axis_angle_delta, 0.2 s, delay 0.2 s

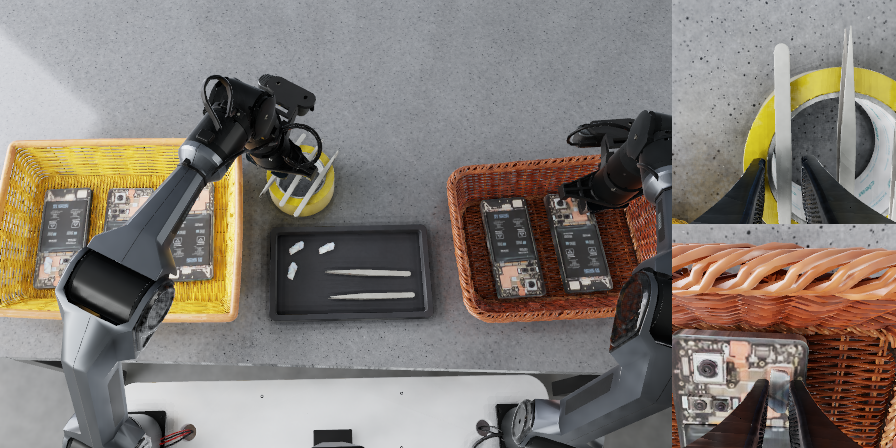R 336 -413 35, 2 0 -100, 6 -100 0, 11. L 406 72 59, 17 -11 -98, -53 -85 0, 20. Camera -1 4 861, 35 -2 -94, -2 -100 1

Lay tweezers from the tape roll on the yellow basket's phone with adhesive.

right position: -0.4 0.2 -0.4; rotation: 0.36 0.88 0.30 1.7; gripper: 0.6
left position: -0.2 0.1 -0.3; rotation: 0.66 0.75 0.04 0.9; gripper: 2.1
